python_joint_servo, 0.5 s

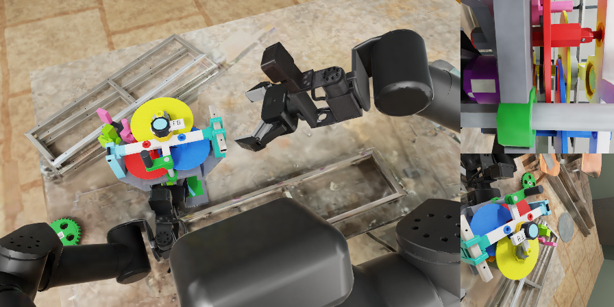R joints -55 -73 32 -136 -98 56 -2, 389 -115 327, 43 69 -58, 85 -53 0, 107. L joints 112 151 49 -91 53 -47 69, 477 34 94, 94 -33 0, -33 -94 -1, 42. Camera 12 44 877, 48 -18 -86, -35 -94 0
right.servo_j([-0.954, -1.277, 0.556, -2.380, -1.714, 0.976, -0.034])
right.gripper.move(0.107)
left.servo_j([1.951, 2.630, 0.853, -1.588, 0.918, -0.824, 1.207])
left.gripper.move(0.042)

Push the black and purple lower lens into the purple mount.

left.servo_j([2.072, 2.709, 1.042, -1.577, 0.873, -0.651, 1.505])
left.gripper.move(0.000)
